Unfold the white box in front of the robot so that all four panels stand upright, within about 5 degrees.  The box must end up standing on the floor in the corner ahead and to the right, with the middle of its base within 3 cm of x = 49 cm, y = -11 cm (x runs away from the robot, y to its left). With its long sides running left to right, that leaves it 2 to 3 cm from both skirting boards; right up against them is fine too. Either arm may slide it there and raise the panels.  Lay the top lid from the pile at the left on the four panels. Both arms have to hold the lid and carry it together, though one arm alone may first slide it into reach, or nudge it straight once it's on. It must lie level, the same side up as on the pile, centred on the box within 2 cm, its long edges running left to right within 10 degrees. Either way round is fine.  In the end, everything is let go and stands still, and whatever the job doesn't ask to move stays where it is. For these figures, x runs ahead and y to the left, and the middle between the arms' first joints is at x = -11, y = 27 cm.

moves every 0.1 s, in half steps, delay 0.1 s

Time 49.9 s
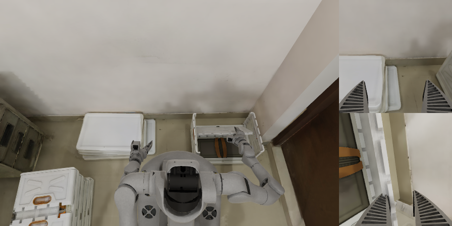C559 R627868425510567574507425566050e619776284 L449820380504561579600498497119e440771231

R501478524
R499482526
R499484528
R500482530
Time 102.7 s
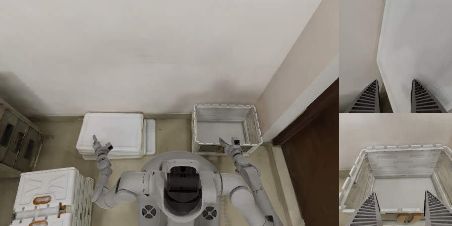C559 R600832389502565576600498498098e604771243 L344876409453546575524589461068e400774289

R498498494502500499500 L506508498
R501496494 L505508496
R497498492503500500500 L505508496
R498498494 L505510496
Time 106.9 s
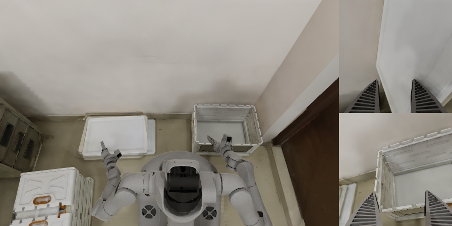C559 R576829388490570570597523491099e595783251 L364876394454545576523589461068e404774271

R482502503495502506500 L529510476
R480502503496502508500 L528510474
R482502503496502508500e479518518 L528510474499502498500
R481504502495502506500e480516520 L529510476
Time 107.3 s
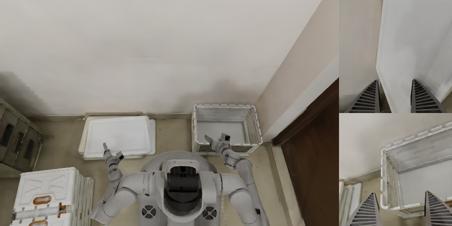C559 R571828389486571569595529489099e593786255 L369876391455545577522589461068e404774268

R484502502495502506500 L526510478499504498500
R484502502495502506500 L527510480
R482504503495502506500 L531510482498506497500
R480502503495502506500 L534510482498506497500
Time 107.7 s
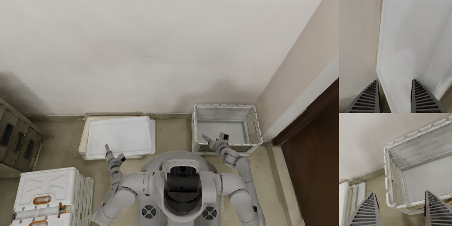C559 R567828390484573567593533487099e590788258 L373876389457545578521589460068e405774266

R481502502495502506500 L534510482499508498500
R481502502498502507500 L534510482499508498500
R480502503496502508500e506500508 L534510482499506498500
R481502504496504508500e511500512 L535510484498506497500
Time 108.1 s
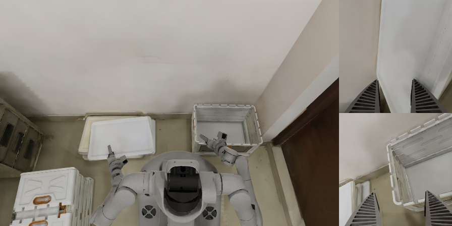C559 R562828390480573565591538485099e589790261 L378876387460545580519589459068e405772264

R489502506496504505500 L531510484498506497500
R485502504495502506500 L531510484499506498500
R482502503495502506500 L535510484499508498500
R484500505496502505500e519496508 L538510484498508497500
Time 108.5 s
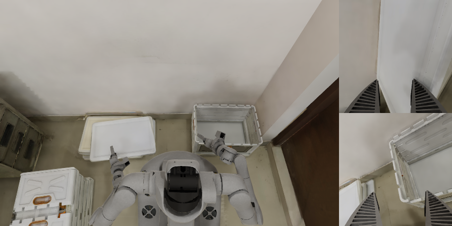C559 R558828390477574563589542482099e590790263 L383876385464545582517589459068e405772262

R481500504496504508500e526492508 L536510485498508497500
R485502504495504506500 L535512484498508497500
R485504504495502506500 L535510484499508498500
R484502505496502508500 L538510484499508498500
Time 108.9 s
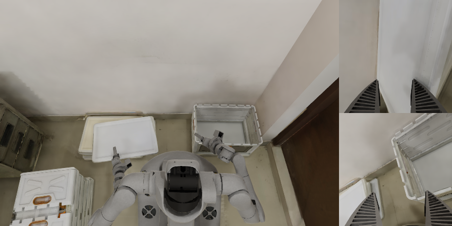C559 R552828391473575561586547479099e593789265 L390876383469545584515589458067e404770261

R484502505496502505500e530490507 L535510484498506497500
R482502503495504506500e542486509 L516502481498504497506
R484500505495504506500 L498496477499502498506
R484502505496502508500 L488492474
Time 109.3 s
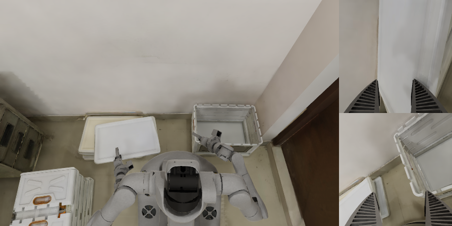C559 R548828391470575559583551477099e596789267 L393875381471545584514589457070e404769259

R482500506496502508500e526492511 L486488475
R476500505496504508500e535488514 L487484480502502499500
R480500507496504508500 L487484480
R479498506496502508500 L487486480
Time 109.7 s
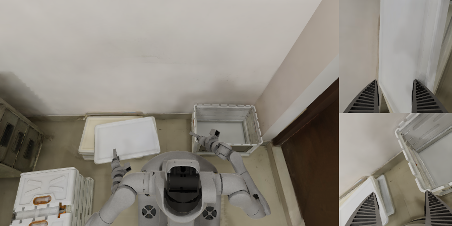C559 R542828392466575557578556473099e600787269 L390872376472545585514589457072e402765256

R489500506e530486513 L494492485
R494500505498502504500e542480513 L494498485503502500515
R494500505498502504500 L491500484503502500515
R488500504498500504500 L486504481503500500509
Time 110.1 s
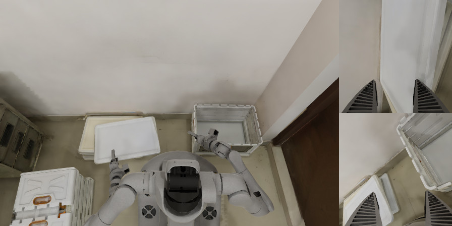C559 R540828392464574556576558471099e604786272 L388871374472544585513590458082e401763254

R488500504498500504500e528486514 L487502482
R490500503498502504500e536480515 L488502484
R496500505498502501500 L489502486502502499500
R494498505500500503500 L492502486
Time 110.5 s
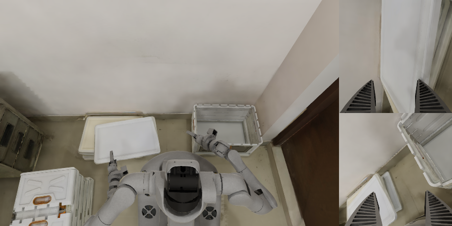C559 R536828392462574555574560470099e609783274 L386871371473543586512591459087e401762253

R494500505498502504500e528482514 L490502487
R494502502e535476516 L492500489
R502498506 L493500490503500500500
R495496504501500502500 L494500492
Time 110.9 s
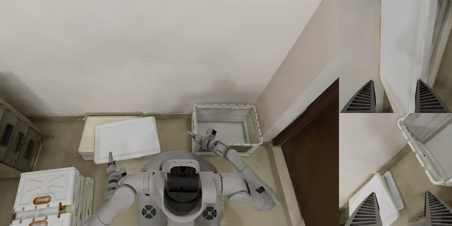C559 R535829393461574555572561468099e612781276 L384871369473542587512591460087e400761253

R494498502e524482515 L496502491
R494500502498500504500e530476517 L497500492
R499498506 L494500492
R499498506 L494500492
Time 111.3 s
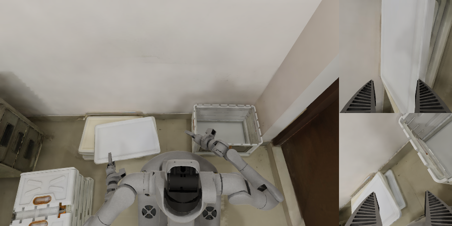C559 R533828393459573554571563468099e616778278 L383871368473541587511591460087e400761253

R498500504498502501500e519484516 L494500492502500499500
R497502502e525478516 L493500490
R499496506 L493500490
R496496505501500502500 L494500492503500500500
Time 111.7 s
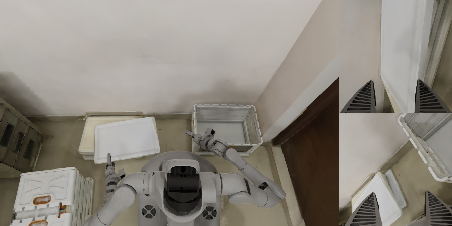C559 R532829393459574554570563467099e619776280 L382871367473541587511591461087e400760253

R495498504 L494500492
R497500502e519480516 L496502495
Re521480514
R506496508
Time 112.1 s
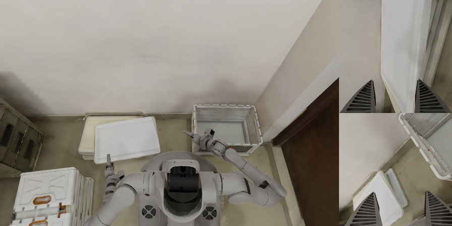C559 R531829393458573553569564467099e620775281 L381872366473540588511592461087e400760252

R502498503
hold
hold
hold
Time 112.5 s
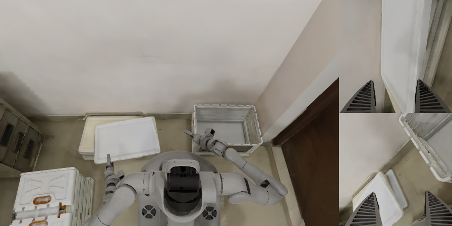C559 R532828393458573554570564467099e621774283 L381872366473540588511592462087e401761253

R488502501498500504500 L497506500501500502500
R477504502496502508500 L493512500
R472506506496502508500 L494516502502502503500
R473506508498502507500e496506521 L495514504505502504500
R475506506496502505500e500502523 L495514504505500504500
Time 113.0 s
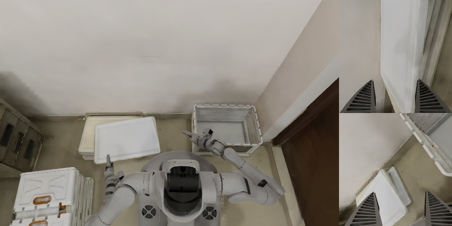C559 R525830392455573552566566464099e619776284 L380874365473538589509593463087e401764255

R478502511498502504500 L494514505504500505500
R478504511499504506500 L494514505
R483506508498504504500 L495512504502500503500
R479506506496502505500e498502517 L497512502504500505500
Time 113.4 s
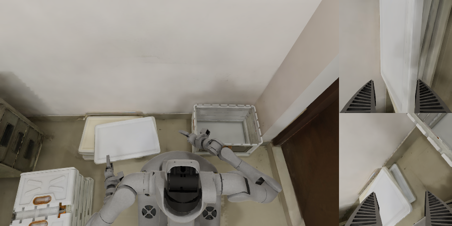C559 R521831393453572551563568463099e617778286 L378877366472536589507593465087e403767257

R478508507496502505500e500500520 L495514504
R480504513499502506500 L494514505504502502500
R476504511499502506500 L495514504505502504500
R473506508498502507500 L495516504
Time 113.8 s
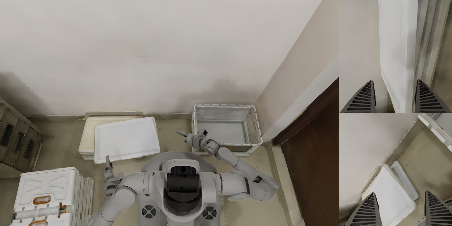C559 R516832394450571550560570460099e616779289 L377880366471533590505594467087e405771260

R473506508498502507500 L495514506502500503500
R473506508498502507500e492506516 L495514506504500505500
R478504507e498502517 L498512504
R484502512498502504500 L498510507
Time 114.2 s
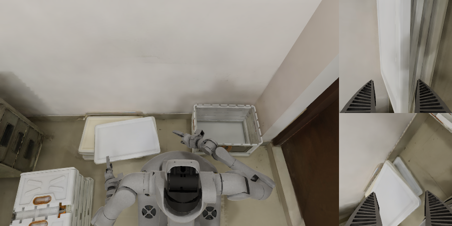C559 R509834394447570549556572458099e612782290 L375883366470530591503595470087e407775264

R477504510498504507500 L499508508501502502500
R472506506498502507500 L500508510
R472506506498502507500e487508512 L500508510
R473506508498502507500 L500508510501500502500e516516511
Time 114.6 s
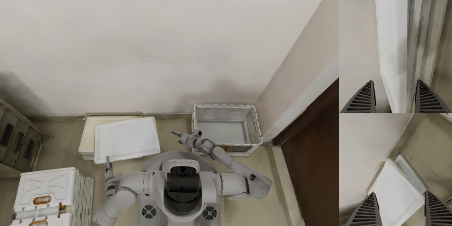C559 R504835394445568548552573456099e609784292 L375885368470529591502595470087e408777267

R474504509498502507500 L499510508e517518512
R472506506496502505500 L500512507
R478506504 L500506507501500502500
R478506504498502504500 L502506509
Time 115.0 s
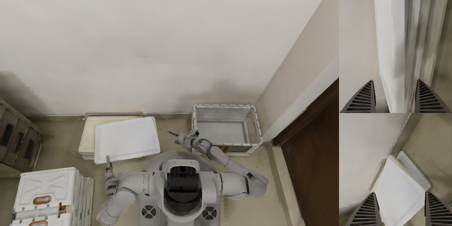C559 R499836395442567547548574453099e607786294 L374886369469528591501596471087e410779269

R476508505498502507500e491504512 L503508510
R472508506498502507500e491504514 L501506512
R476506511498502507500 L501506512
R473504508498502507500 L501506512
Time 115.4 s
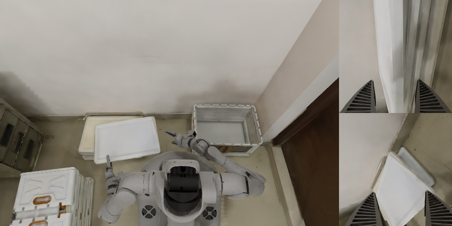C559 R494838395440565546545575451099e604787295 L374888370469528591501596471087e411781272

R471508504496502505500 L502506513
R471508504496502505500 L501506512
R478504507499502506500 L503504510
R476504505499502506500 L503504510
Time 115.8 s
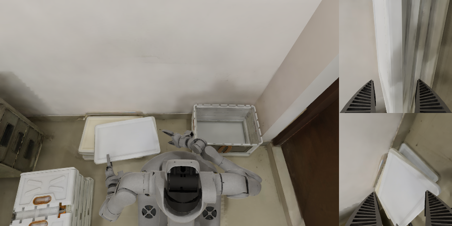C559 R488839396438563546540576449099e600789296 L373889373469528591501596471087e411782275

R474508502496502505500 L503506510
R472508503496502505500 L501506512
R471508504498502507500 L501506512
R471508504496502508500 L501506512
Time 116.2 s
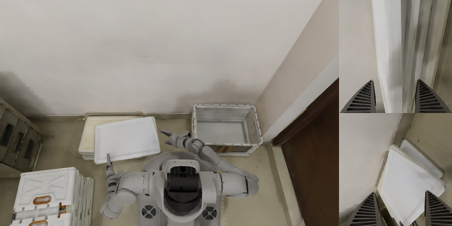C559 R483840396436562545537577447099e597791296 L373890374469528591501596471087e412783277

R470508503496502508500 L501506512e511510512
R470506503498500507500 L501506512e512510513
R476506501 L505512506
R474504502498500504500 L504506505499502498490
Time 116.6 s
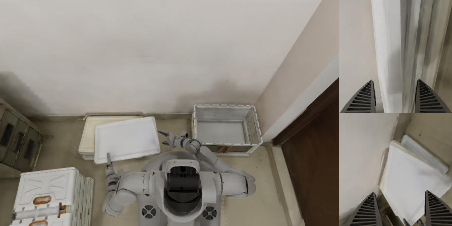C559 R478842397434560545532577445099e592793297 L372891376469528591501596471087e413784280

R468506501498502507500 L505502504499502498490
R468506501496502508500 L503504500497500500495
R470508500495502506500 L500504497
R470508503498500507500 L496504495
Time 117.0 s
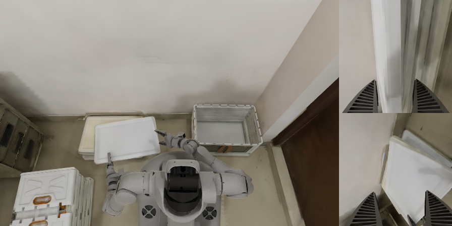C559 R472844397431558544528577443099e588794297 L374891377470529591502596470076e413784280

R470508503498500507500 L496504495496500501500
R468508501498500507500 L499504498e498496481
R473504500496500505500 L495502496
R484502499 L504512495493500498490
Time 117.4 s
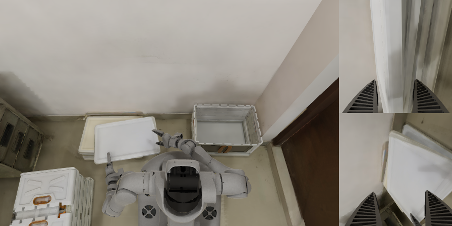C559 R467845398430556544524577441099e585795298 L372891377470530591501595469076e413784278

R493500498 L503512498490500497490
R498502497 L499504496494500499460
R498502497 L496502495497500500460
R498502497 L495504494497500500460
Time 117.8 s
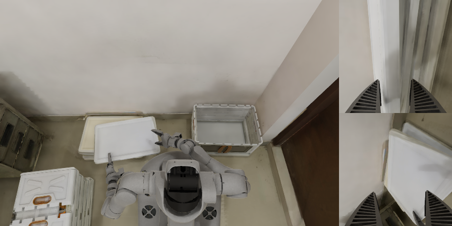C559 R466845398429555544524577441099e584795298 L374892378471533590503594466063e412783275

R498502497 L497506492497500500460
R499502496 L497508492497498500460
L502498489494496499490
L508488484492494499490
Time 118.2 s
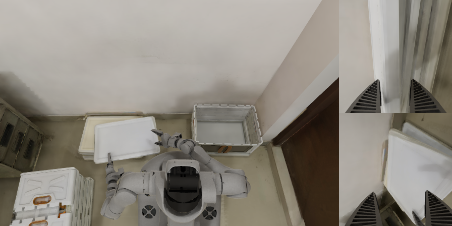C559 R466845398429556543524577441099e584795298 L373891378470533589503594466062e412782272

L509486476492492499490
L510486473490492497490
L510488473490492497490
L508494477493494498490
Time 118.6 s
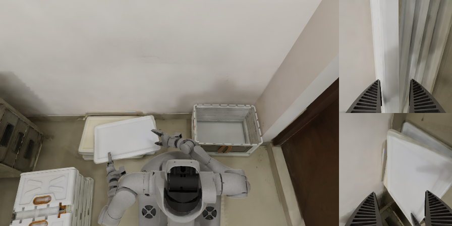C559 R466845398429556543524577441099e584795298 L376885376466537587506593463060e412778263

L511498474493492498490
L514498472492488496490
L516498468494486495490
L518500467494486495490
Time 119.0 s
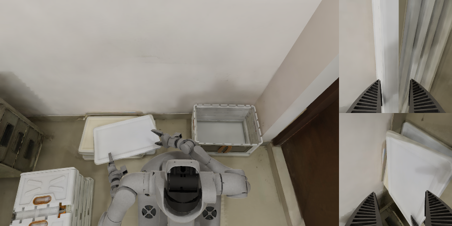C559 R466845398429556543524577441099e584795298 L379882374462539584510592462059e414777256

L516502468492486496490
L513498470489488496490
L511494474488490494490
L509494476488492494490
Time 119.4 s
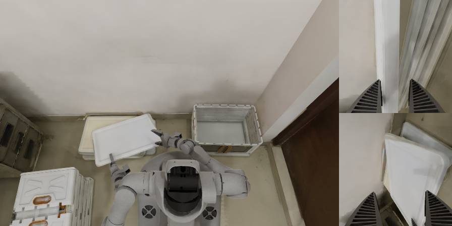C559 R466845398429556543524577441099e584795298 L382879372457542580515590460058e416776251

L508496477490492493490
L508498477490492493490
L508500477490492493490
L506506478491494494490
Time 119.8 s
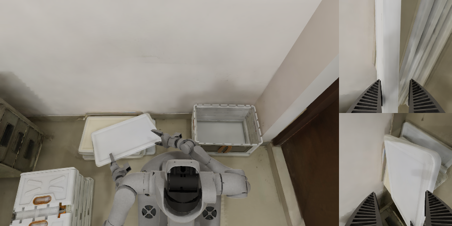C559 R466845398429556543524577441099e584795298 L383874370455547576520588457058e417773247

L503508478492496496490
L504508479489496496490
L504506479489494496490
L504508479491494494490
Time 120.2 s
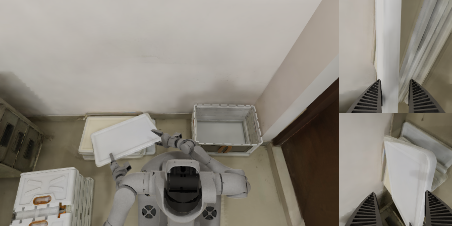C559 R466845398429556543524577441099e584795298 L384872370454550574522587455058e417772246

L504510479492496496490
L504510479492496496490
L504510479492496496490
L506512481492496496490
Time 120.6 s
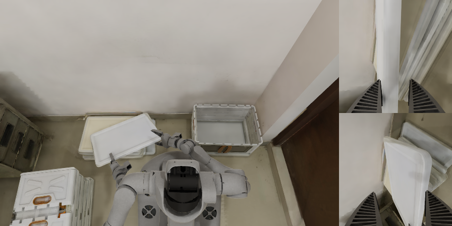C559 R466845398429556543524577441099e584795298 L385870369453552572524585454057e417772245

L506512481491496494490
L506512481492496493490
L506512481494496495490
L504514479492496496490
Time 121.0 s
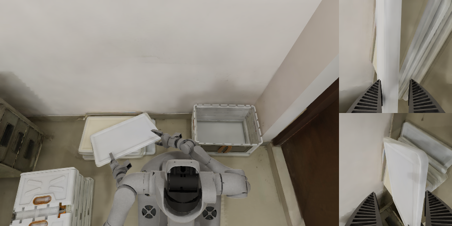C559 R466845398429556543524577441099e584795298 L385869369453553570526584453057e416771245

L506512481492496496490
L506512481491496494490
L507512480491496494490
L506514478492498496490
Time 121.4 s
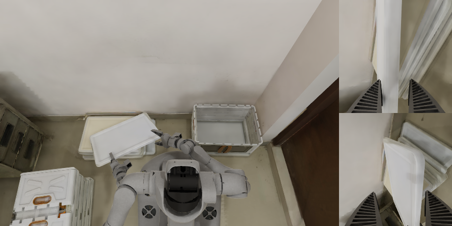C559 R466845398429556543524577441099e584795298 L386867369453555569527583452057e416771244

L504516479494498495490
L506518481494498495490
L505520484495498496490
L505520484495498496490
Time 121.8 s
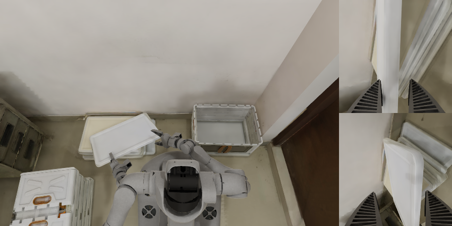C559 R466845398429556543524577441099e584795298 L386867369453556568528583451057e416770244

L504520482495498496490
L504520482495498496490
L505520484495498496490
L505520484495498496490
L504520482495498496490
L504520482495498496490
L504520482495498496490
L504520482495498496490
L505520484495498496490
L505520484495498496490
R498512501498498504494 L504520482495498496490
R498524501496496508494 L504520482495498496490
R503528508497498510500 L504520482495498496490
R506518515499500508500 L504520482495498496490
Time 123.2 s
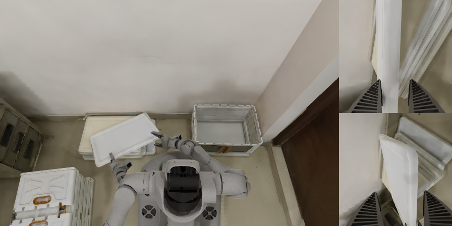C559 R464849396426554540523576439093e584795298 L386867369453556568528583451057e416770244

R506518515498498507495 L504520482495498496490
R506520518499498508495 L504520482495498496490
R506522518499498508500 L504520482495498496490
R504516515498498507500 L504520482495498496490
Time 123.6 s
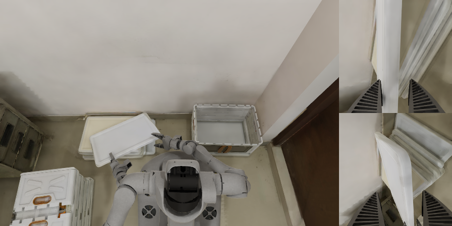C559 R465855396421550536519575437087e584794300 L386867369453556568528583451057e416770244

R500514520 L504520482495498496490
R498514524501500504500 L504520482495498496490
R493516520 L504520482495498496490
R495510516 L504520482495498496490
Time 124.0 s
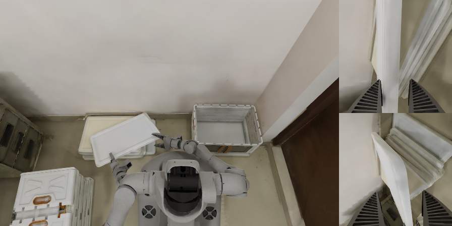C559 R465859398420549535518575436087e582794303 L386867369453556568528583451057e416770244

R495506516 L504520482495498496490
R494508519 L504520482495498496490
R494508519 L504520482495498496490
R494506519 L504520482495498496490
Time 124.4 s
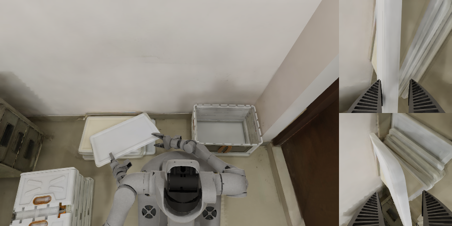C559 R464862400420549535518575436087e580794305 L386867368453556568528583451057e416770244

R495506516 L505520484495498496490
R495502514 L505520484495498496490
R497502512 L504520482495498496490
R498502514 L504518482495498496490
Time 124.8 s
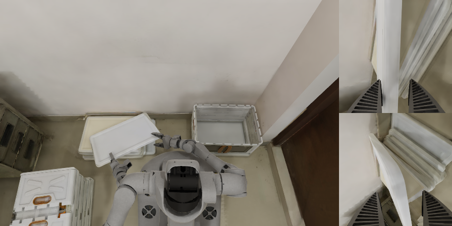C559 R463863401420549535518575436087e578794307 L386867369453556568528583451057e416771244

R496504515 L504520482495498496490
R496502515 L504520482495498496490
R498502514 L504520482495498496490
R497502512 L504520482495498496490
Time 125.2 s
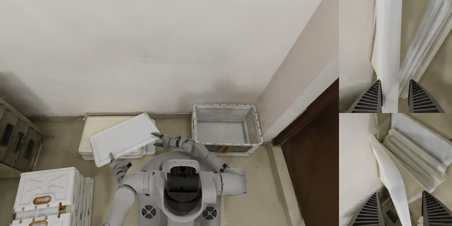C559 R462865402420549535518575436087e576794308 L386867368453556568528583451057e416771244

R497502512 L504518482495498496490
R497500512 L504518482495498496490
R498500514 L504520482495498496490
R497502512 L504520485495498496490
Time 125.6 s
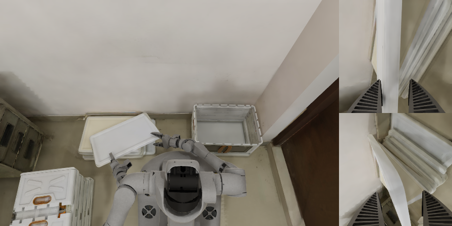C559 R462866403420549535518575436087e575794309 L386867368453556568528583451057e416770244

R498500511 L504520485495498496490
R500500507499498498487 L504520482495498496490
R499502506498496497487 L504520482495498496490
R498502504496496495484 L504518482495498496490
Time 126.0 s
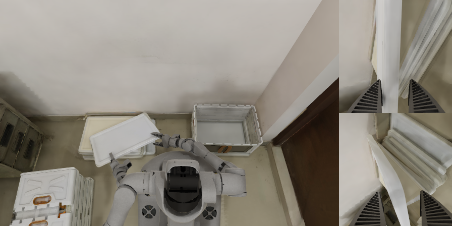C559 R461867404420549534519574436077e574794311 L386867369453556568528583452057e416771244

R500502503495496494491 L504518482495498496490
R499500506 L504520482495498496490
R500496510 L505520484495498496490
R502496509 L505520484495498496490
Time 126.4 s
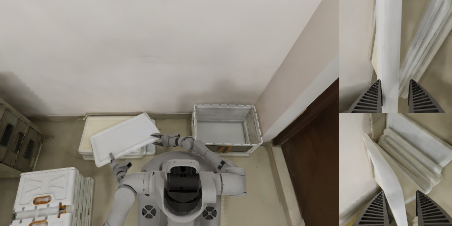C559 R461868403420553530523572434063e574793313 L386867368453556568528583452057e416771244

R502498509 L504520482495498496490
R502498509 L504520482495498496490
R502498509 L502520483495498496490
R502498509 L502520483495498496490
R502498509 L504520482495498496490
R502498506 L504520482495498496490
L504518482495498496490
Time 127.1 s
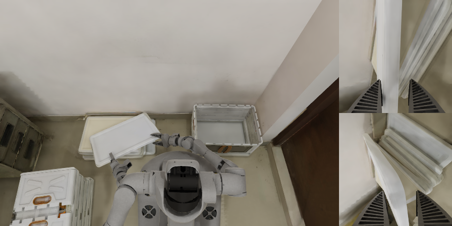C559 R461867404421553530523572434063e574793313 L386867368453556568528583452057e416770244

L502518483495498496490
L502520483495498496490
L505520484495498496490
R500492503503500500490 L505508486495506494490
R498486501507498502490 L504496489496514491490
R498484501508498501495 L511490492494518489490
R500488500507498502500 L514496489496514491490
